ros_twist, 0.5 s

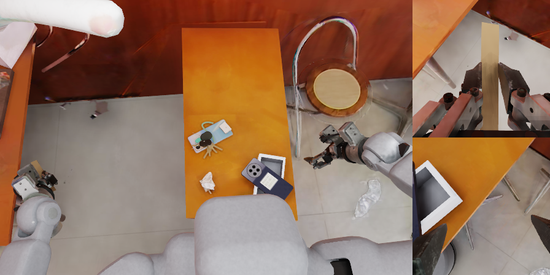R 381 -300 141, 34 32 -88, 69 -73 0, 88. L 324 578 171, 58 38 -72, 55 -84 0, 18. Camera -11 52 1273, 37 0 -93, -3 -100 -1

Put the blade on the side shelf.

right_twist: {linear: {x: 0.000, y: 0.000, z: 0.000}, angular: {x: 0.00, y: 0.00, z: 0.00}}
right_gripper: {position: 0.088}
left_twist: {linear: {x: -0.048, y: 0.161, z: 0.014}, angular: {x: 0.03, y: -0.04, z: 0.35}}
left_gripper: {position: 0.000}
